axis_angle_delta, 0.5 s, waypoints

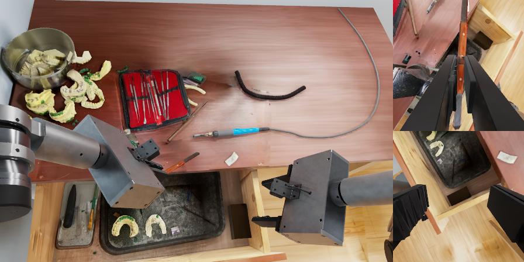R 371 -260 96, 9 36 -93, 89 -45 -8, 72. L 435 -39 133, 7 -45 -89, -82 -53 20, 8. Camera 298 -62 623, 41 -11 -90, -8 -99 9

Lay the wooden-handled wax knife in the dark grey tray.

right position: 0.4 9.3 0.7; rotation: 0.23 -0.23 0.94 26.9; gripper: 3.6
left position: -5.5 -4.6 -6.3; rotation: 0.02 -0.03 -1.00 28.9; gripper: 0.3
